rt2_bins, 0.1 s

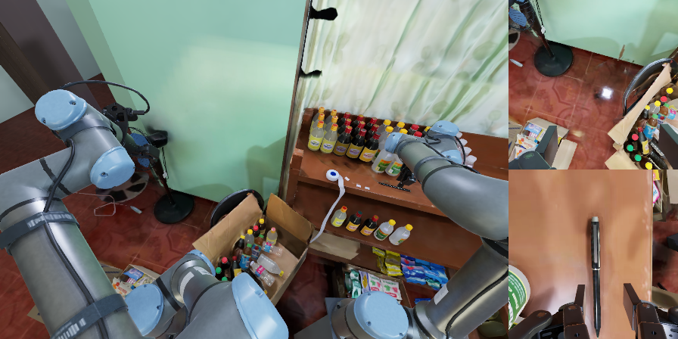R 531 -656 486, 0 0 -100, -95 33 0, 36. L 376 395 746, 48 0 -88, 2 -100 1, 88. Camera -109 41 1237, 68 -1 -74, 1 -100 3

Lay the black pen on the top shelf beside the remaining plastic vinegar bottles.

0 121 131 139 128 129 128 30 128 128 128 128 128 128 0
